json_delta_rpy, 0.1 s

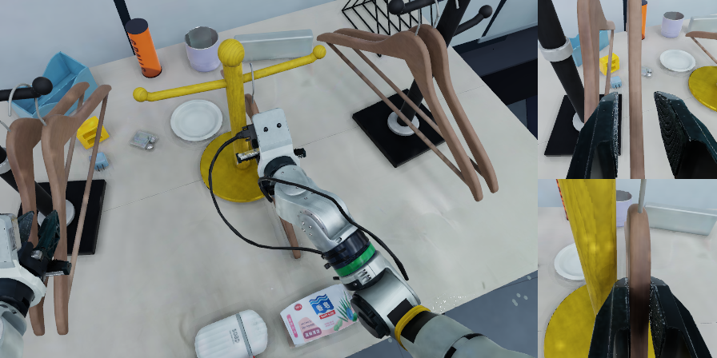R 485 -41 141, 96 1 -29, 2 -100 3, 12. L 373 278 235, 93 -20 -31, -22 -98 -3, 24. Camera 82 75 697, 48 -16 -86, -31 -95 0

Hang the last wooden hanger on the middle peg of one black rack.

{"right": {"position": {"x": -2.7, "y": -3.1, "z": 4.5}, "grip": 0.00}}
